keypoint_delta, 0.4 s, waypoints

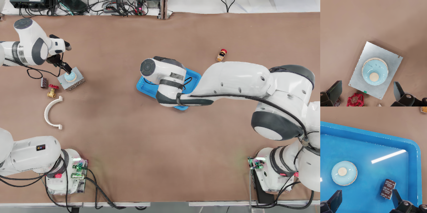R 47 947 492, 28 92 28, 93 -19 -31, 84. L -545 925 561, -3 100 1, 87 3 -48, 84. Camera 1045, 0 94 35, 100 0 0

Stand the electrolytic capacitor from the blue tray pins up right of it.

R510538432566436593531470510 L503472499504497498512504494
